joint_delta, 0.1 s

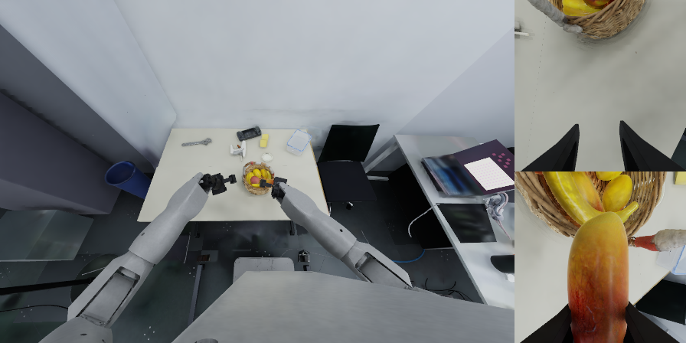R joints -12 -20 46 86 50 -54 37, 546 -65 162, 55 -9 -83, 80 -22 55, 36. L joints 4 38 -27 -93 -30 30 51, 530 251 187, 35 -18 -92, -92 -27 -29, 39. Torso joints -30. Base. Camera 161 59 973, 51 0 -86, 0 -100 0

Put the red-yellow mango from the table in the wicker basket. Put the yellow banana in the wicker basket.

R510544498477583493500489 L482517521495517483497501 B500500499
